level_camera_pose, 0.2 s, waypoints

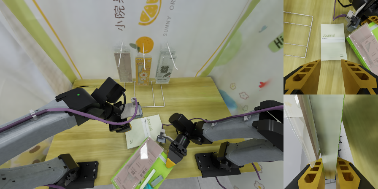R 126 541 21, -63 13 -77, 11 99 7, 17. L -43 470 179, 49 87 9, 21 -2 -98, 43. Camera 620, 3 83 56, 100 -3 0
R532635255437513423511599507017 L489618295549587509521498402043

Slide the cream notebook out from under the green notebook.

R535633236465511407505599510000 L506623302543590509524499403042
